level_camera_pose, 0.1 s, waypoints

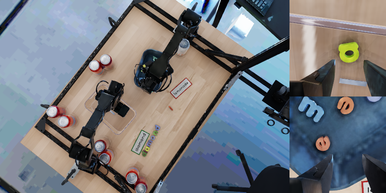R 64 1131 213, 0 100 1, 83 -1 56, 32. L -167 1184 81, -1 100 0, 84 0 -54, 31. Camera 1218, 1 99 11, 100 -1 0
R516783303500600501583499556032 L458796270499600500584500446031

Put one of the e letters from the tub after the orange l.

R511789310499600503581499559032 L458796270499600499584500446031
